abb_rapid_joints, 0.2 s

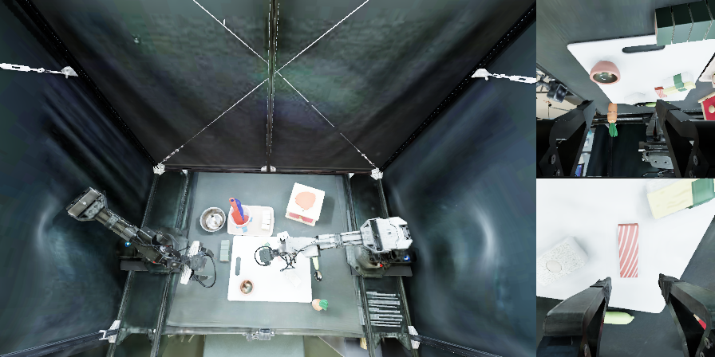R joints 2 11 15 -1 64 -11, -16 -88 79, 1 -1 -100, 97 25 1, 45. L joints -30 -43 63 32 30 -43, -82 216 145, -12 -70 -70, 99 -17 0, 62. Camera -169 8 1127, 44 -1 -90, 2 -100 2
T_ROB_R: MoveAbsJ [2.5,11.0,14.9,-0.6,63.7,-11.0], vmax, fine, tool0;
T_ROB_R: g_MoveTo 45.3;
T_ROB_L: MoveAbsJ [-30.4,-43.4,62.7,31.6,29.6,-42.8], vmax, fine, tool0;
T_ROB_L: g_MoveTo 61.7;

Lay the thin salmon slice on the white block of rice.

T_ROB_R: MoveAbsJ [2.6,11.6,14.9,-0.3,63.5,-11.1], vmax, fine, tool0;
T_ROB_R: g_MoveTo 46.0;
T_ROB_L: g_MoveTo 62.4;
